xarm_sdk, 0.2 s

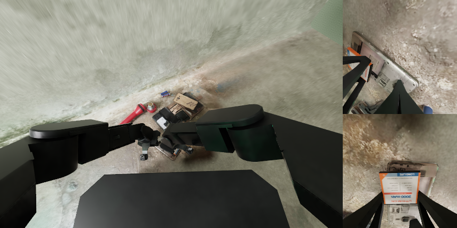R 458 18 22, -1 1 -100, -84 54 1, 48. L 474 90 20, -6 -42 -91, 12 90 -42, 0. Base. Camera 222 22 766, 49 -1 -87, -3 -100 -1
right.set_servo_cartesian([458.0, 18.4, 21.6, 179.5, 0.1, -122.8])
right.set_gripper_position(408)
left.set_servo_cartesian([474.0, 90.2, 20.2, -155.1, 0.0, 172.2])
left.set_gripper_position(0)
base.move(0.0, 0.0, 0.0)

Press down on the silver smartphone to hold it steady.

right.set_servo_cartesian([459.0, 19.1, 30.1, 180.3, -0.3, -123.2])
right.set_gripper_position(347)
left.set_servo_cartesian([473.9, 89.4, 20.6, -154.9, 0.0, 172.1])
base.move(-0.2, -0.1, 0.0)
